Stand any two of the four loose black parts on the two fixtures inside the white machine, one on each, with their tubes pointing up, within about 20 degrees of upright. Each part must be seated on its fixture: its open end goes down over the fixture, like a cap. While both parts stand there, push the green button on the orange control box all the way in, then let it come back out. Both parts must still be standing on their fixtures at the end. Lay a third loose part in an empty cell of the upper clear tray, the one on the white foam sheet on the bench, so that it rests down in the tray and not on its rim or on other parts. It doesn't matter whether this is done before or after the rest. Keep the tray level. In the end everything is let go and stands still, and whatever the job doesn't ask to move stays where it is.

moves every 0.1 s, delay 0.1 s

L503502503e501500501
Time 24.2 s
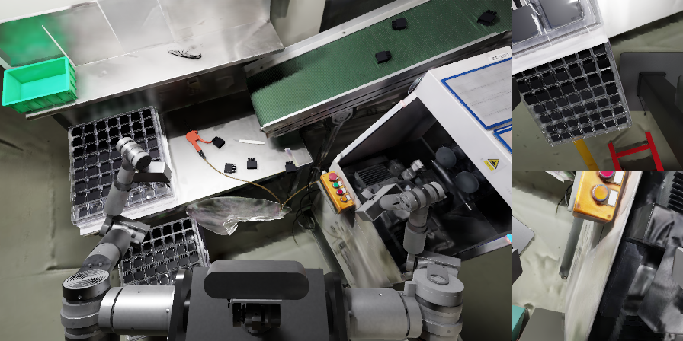C564 R604760342498595531577482562080e636752286 L397762363501600498600499499080e370739313

R502500501 L514508511501500499500e506501503
R502500500 L526516521503499499500e512502504
L537523529504498499500e517502506
L546530534505498499500e521502508
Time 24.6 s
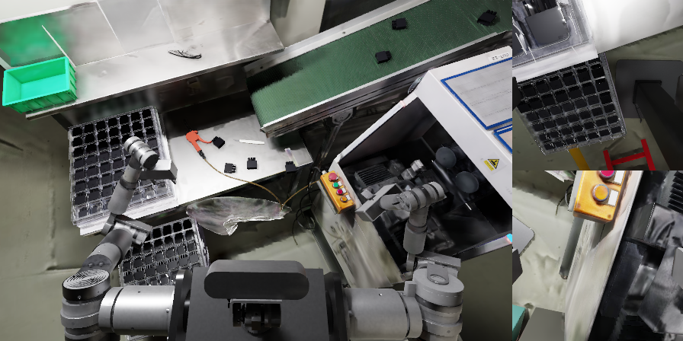C564 R604760342498595531577482562080e636752286 L405769371502600502600498502080e374739314

L552535539507499500500e524502508
L555537540509500500500e527502508
L557537539510502501500e528502508
L559535538511503501500e529500508
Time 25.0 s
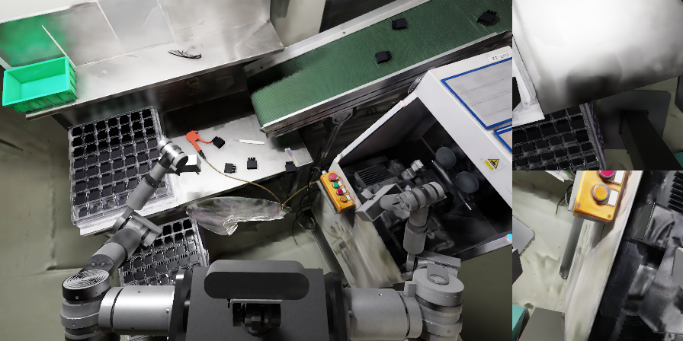C564 R604760342498595531577482562080e636752286 L427785389502599516600498504080e384740317

L556532533512504502500e529500507
L554527530512506502500e527500506
L550523525511507501500e525499505
L543517518509507501500e521499504
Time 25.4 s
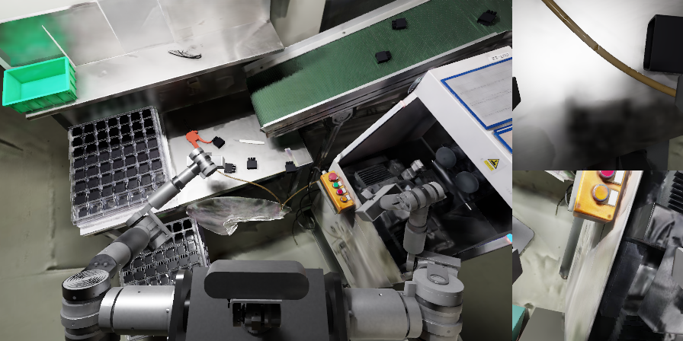C564 R604760342498595531577482562080e636752286 L448797403501594534600499498080e394740319

L534511512507506501500e516498503
L521505506504504500500e510499502
L509501501e504499501
L505499500
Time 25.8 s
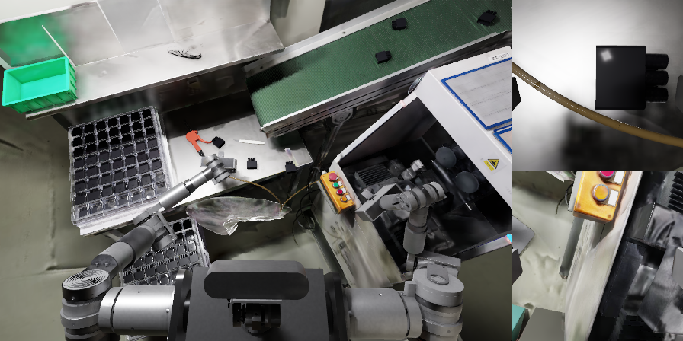C564 R603760342498595531577482562080e636752286 L457800407503592540600500493080e398740320

L504498500
L504498499
L503498500
L503499500
L504498500
L504498499
L503498499
L503498500
L504498500
L504499500
L504499500
L503498499
L503498499
L503498500
L504498500
L504498500
L502499500
L502499500
L502499499
L502499499
hold
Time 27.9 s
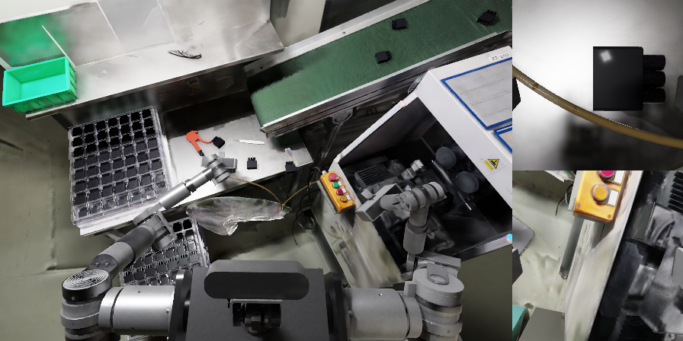C564 R604760342498595531577482562080e636752286 L457800407503591540600500492080e399740320

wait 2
L505504499500500501494
L509508498500501502494
L511510497500501502500
L509509498500501502500e517507493
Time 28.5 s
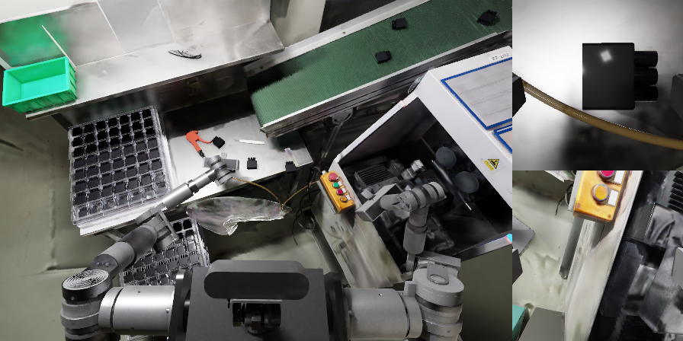C564 R603760342498595531577482562080e636752286 L460803406501591541600503491075e402741320

L507510499e516508492
L508513499
L506514500500500501500
L505513500
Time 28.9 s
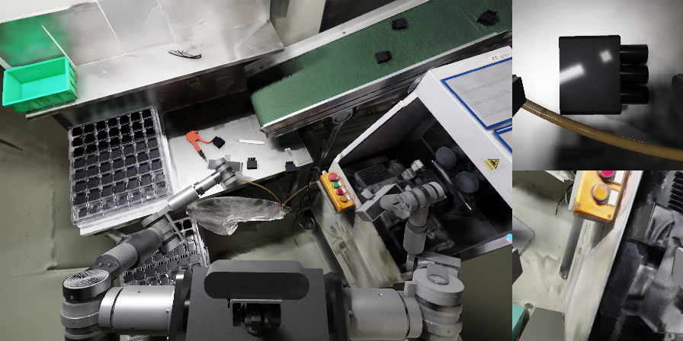C564 R603760342498595531577482562080e636752286 L462808407500591541599505491075e407742318

L504513501
L501513503
L499511503
L500508503
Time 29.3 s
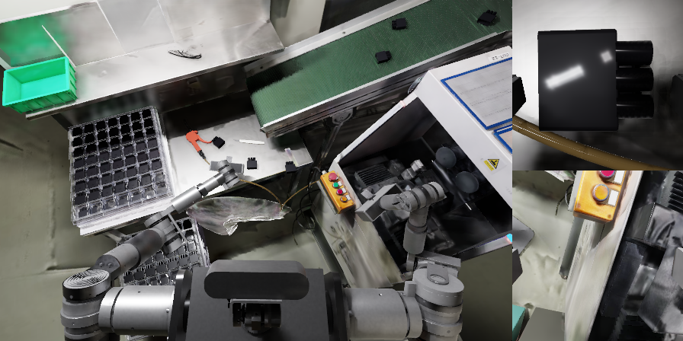C564 R603760342498595531577482562080e636752286 L463813407499591541599505490075e409742318

L500504502500500500460
L500501500500500501460
L500500500500500500460
L500500500500500500460
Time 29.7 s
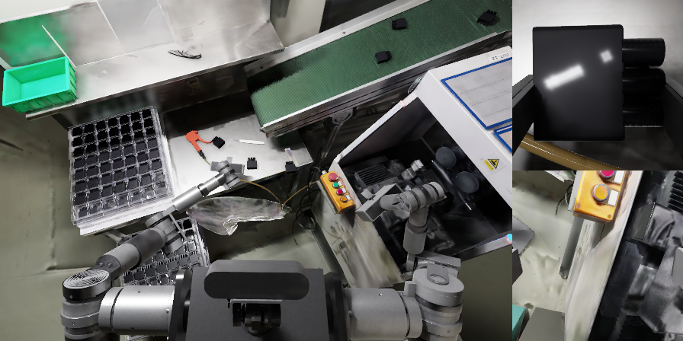C564 R603760342498595531577482562080e636752286 L463814408499591541599505490054e409742318

L499500500500500500460
L501500500500500500460
L500491499
L500482498
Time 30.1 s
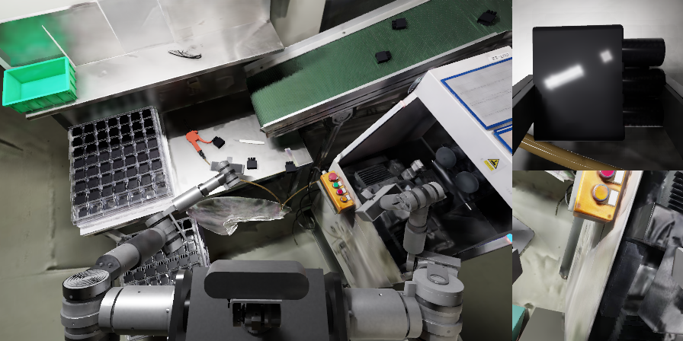C564 R603760342498595531577482562080e636752286 L463813407499591540599506491054e409742318

L500474498
L500468497
L501472498
L501477499
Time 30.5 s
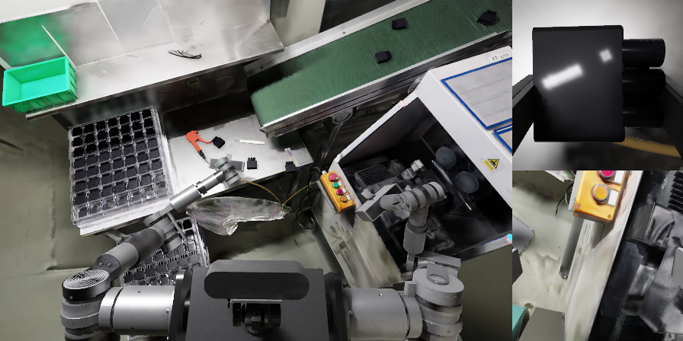C564 R603760342498595531577482562080e636752286 L464801406499591540599505491054e408741319

L500487500
L500496501e502502498
Le502503497
hold
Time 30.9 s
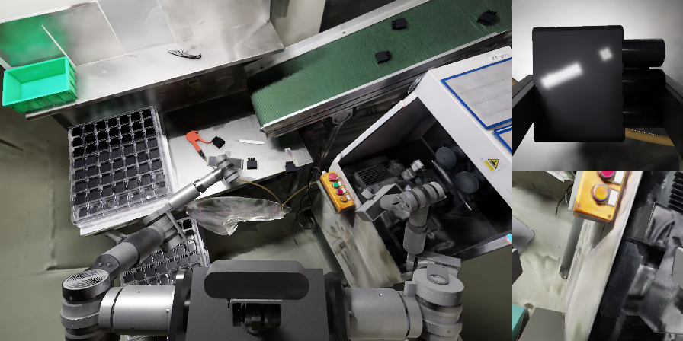C564 R603760342498595531577482562080e636752286 L463798406499591541599505491054e408741319

hold
hold
L514503492499502496490e501504496
L553509470496506484490e504514486
L596509441492509470490e509526472
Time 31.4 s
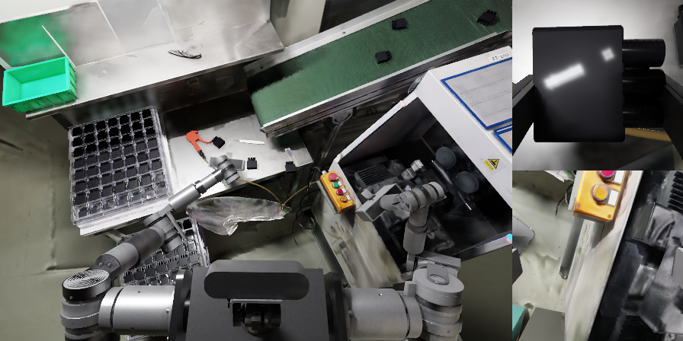C564 R603760342498595531577482562080e636752286 L473800401510592538599495487054e409744315

L624494415488511458490e513534460
L630468401485510452490e515536452
L613443404484506452490e516533448
L588426416485503455490e514528450
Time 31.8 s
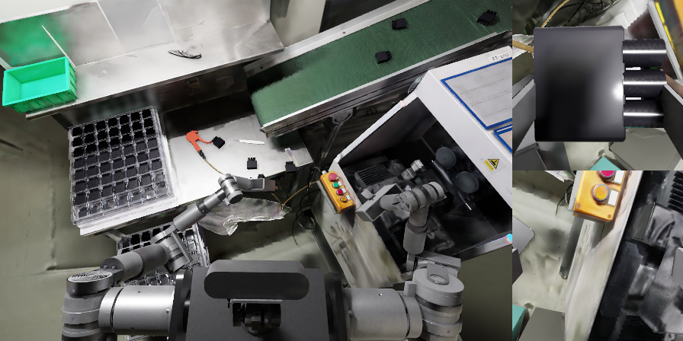C564 R603760342498595531577482562080e636752286 L526787363571569516570431482054e413756300

L555430439488501465490e510520459
L527455465492500479490e507511474
L509484486496500492490e503505489
L502498497
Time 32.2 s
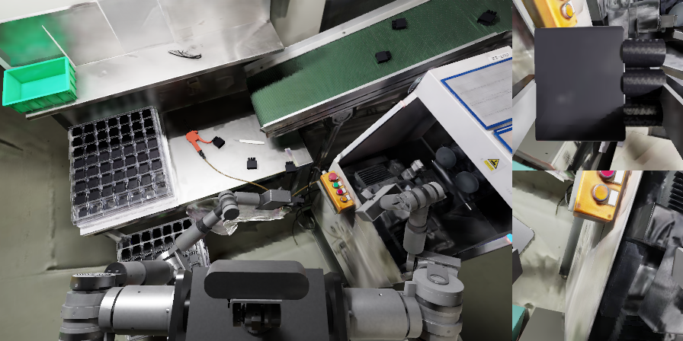C564 R603760342498595531577482562080e636752286 L541766345591541508542409492054e417762287

hold
hold
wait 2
R488500502499496503500e491503503
R457501506498487510500e468510508
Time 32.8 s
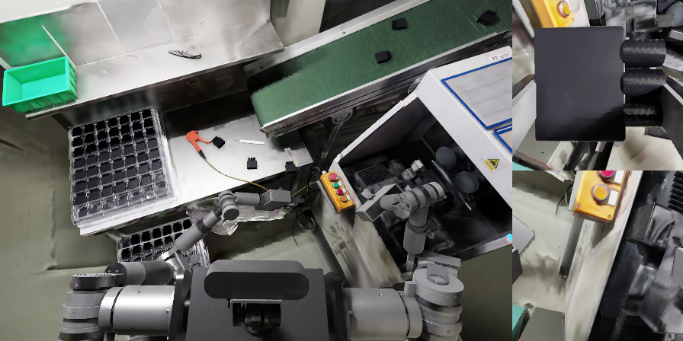C564 R602760343496595531575482564080e631754287 L541766345591541508541409492054e417762287

R422500508498477518500e441516511
R396494505498470525500e421517511
R390487499499469527500e415512508
R407482495501474524500e426505503
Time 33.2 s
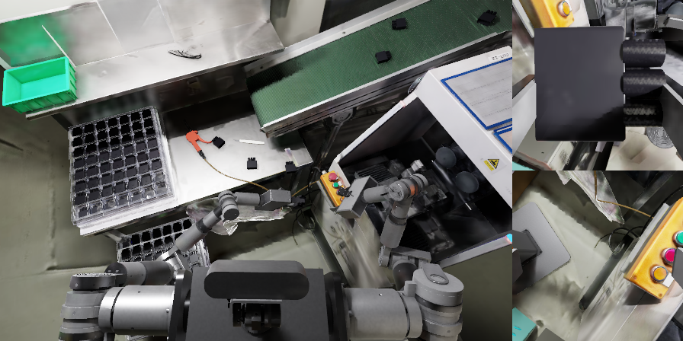C564 R565758345457588519545503589080e610758290 L541766345591541508541409492054e417762287

R437485494501484516500e449501500
R473493497500494507500e478500499
R494498499
hold
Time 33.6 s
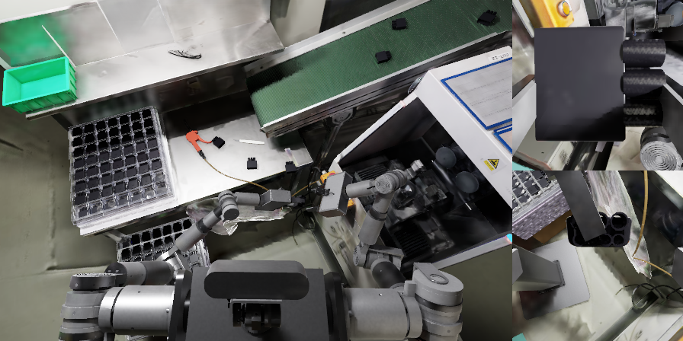C564 R549754344442580513531508595080e594759291 L541766345591541508541409492054e417762287

hold
hold
R489513504e496505491
R471538509501502499500e490513473
R469544505e489514469
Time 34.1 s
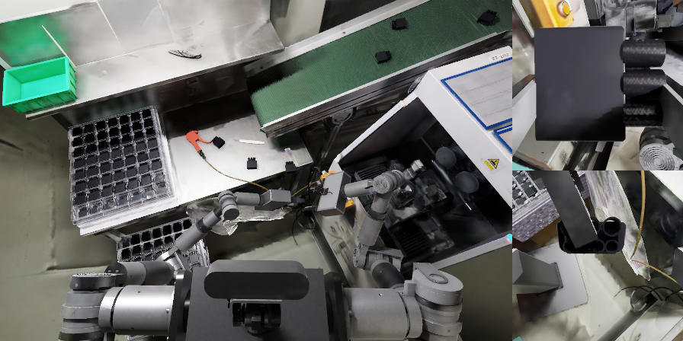C564 R544760347442580516534505594080e593760288 L541766345591541508541409492054e417762287

R484524498e494507483
R496507497
hold
hold
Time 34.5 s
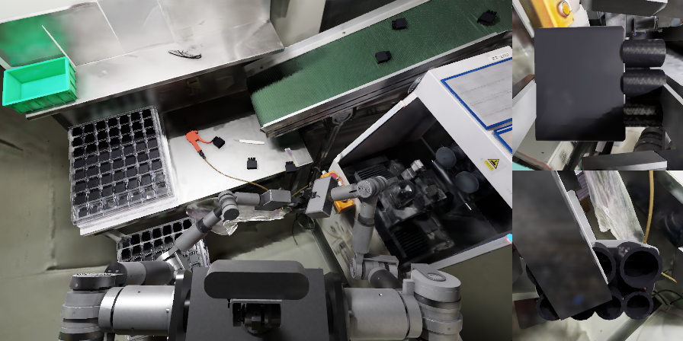C564 R540767346443581514533507594080e591763282 L541766345591541508541409492054e417762287

hold
R500500500500500499460
R500500500500500499460
R500499500501500500460
R500500500500500500460
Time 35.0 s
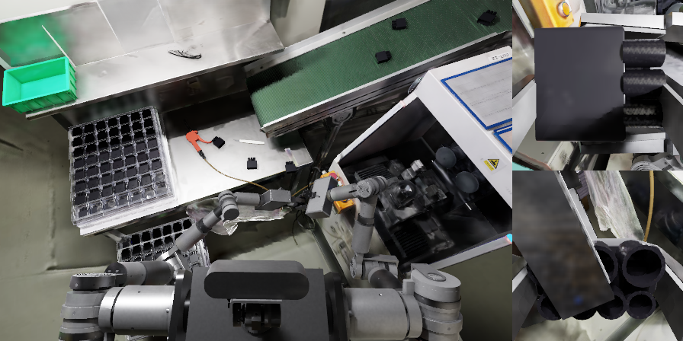C564 R540767346443581514533507594050e590763282 L541766346591541508541409492054e417762287

R500500500500500500460
R500500500500500500460
L500500500500500500523
L500500500500500500523
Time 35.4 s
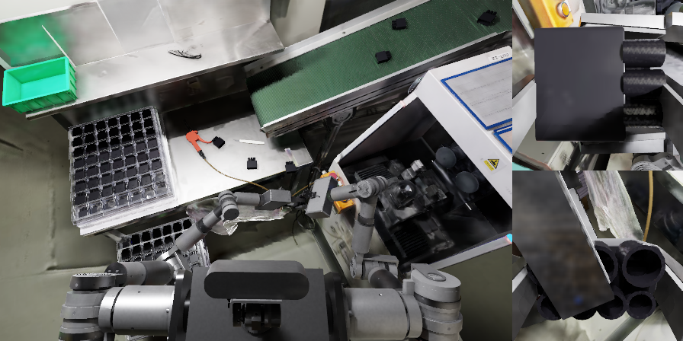C564 R540767346443581514533507594050e590763282 L541766346591541508541409492059e417762287

L500500499500500500517
hold
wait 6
L484494500e489502499
L456481497e468505498
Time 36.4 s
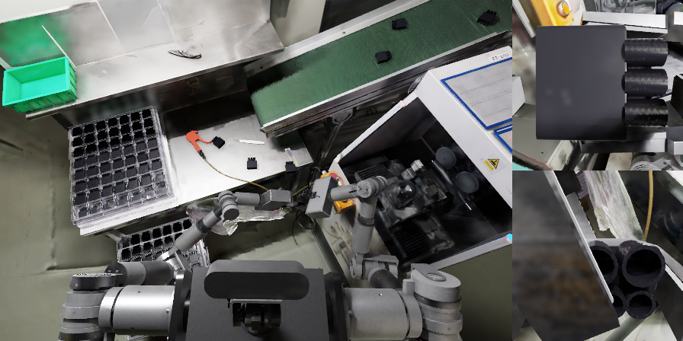C564 R540767346443581514533507594050e590763282 L539764345591540508541409492076e414763287

L451479496e464504498
L473490498e479502499
L493499500
hold
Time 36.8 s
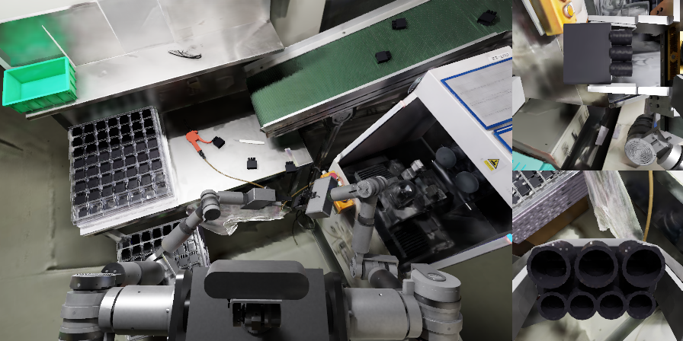C564 R540767346443581514533507594050e591763282 L527759344591541508541409492076e406764286

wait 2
R504501503500502499490e501500501
R515502511498508497490e503498505
R531504521496515495490e507496510
R548504531495522493490e510494515
